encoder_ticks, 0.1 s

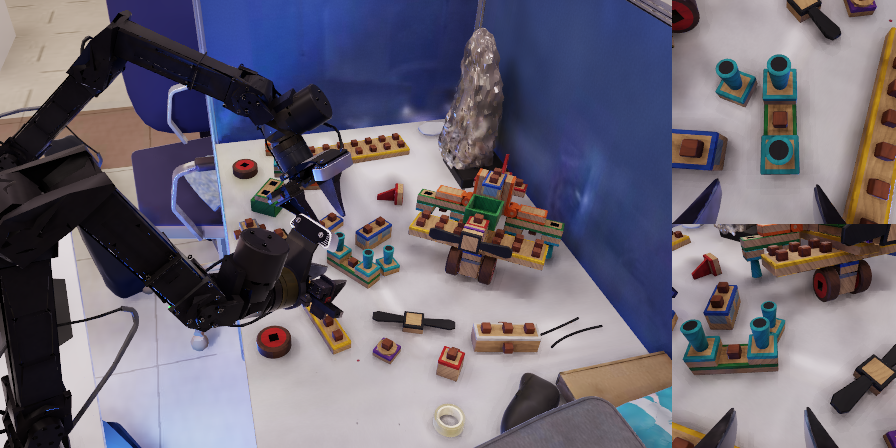R joints 10 99 36 42 -8 -4, 430 -186 84, 85 33 -41, 36 -93 0, 39. L joints -26 135 114 -31 22 31, 485 -45 81, 27 -63 -73, -92 -39 0, 53. Camera 161 -819 740, 31 71 -63, 92 -40 0
2166,3180,2453,2524,1953,2005,39,1747,3585,3349,1699,2299,2401,53

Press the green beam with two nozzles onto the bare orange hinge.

2166,3180,2453,2524,1953,2005,38,1731,3622,3410,1647,2271,2394,54
